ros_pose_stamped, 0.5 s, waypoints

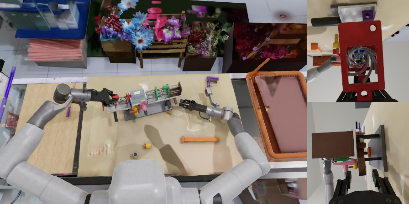R 492 -209 68, 33 95 -1, 0 -1 -100, 43. L 481 140 192, 18 -80 -58, 98 21 1, 14. Camera 41 -40 1125, 40 -1 -92, -3 -100 -1
right_pose: {position: {x: 0.4925, y: -0.2087, z: 0.0677}, orientation: {x: -0.702, y: 0.116, z: -0.118, w: 0.693}}
right_gripper: {position: 0.0432}
left_pose: {position: {x: 0.4813, y: 0.1397, z: 0.1916}, orientation: {x: 0.559, y: 0.691, z: -0.285, w: 0.359}}
left_gripper: {position: 0.0140}

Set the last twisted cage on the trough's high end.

right_pose: {position: {x: 0.4922, y: -0.2083, z: 0.0677}, orientation: {x: -0.702, y: 0.115, z: -0.120, w: 0.692}}
right_gripper: {position: 0.0437}
left_pose: {position: {x: 0.4808, y: 0.1405, z: 0.1849}, orientation: {x: 0.538, y: 0.669, z: -0.318, w: 0.402}}
left_gripper: {position: 0.0000}
